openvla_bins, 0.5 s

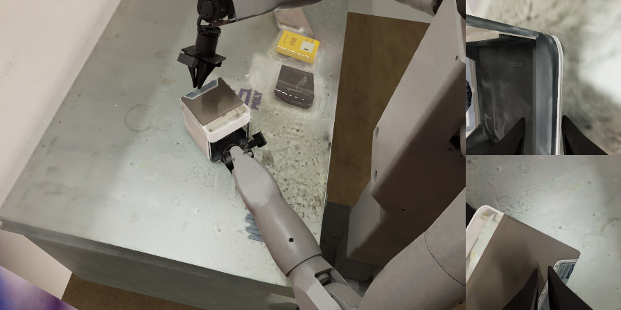R -97 -197 1086, -24 83 50, -88 -40 24, 9. L -11 -15 1226, -12 -12 99, 46 87 16, 33. Camera 1058, 0 -52 -85

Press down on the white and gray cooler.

128 128 128 128 128 128 28 128 128 128 127 127 129 0
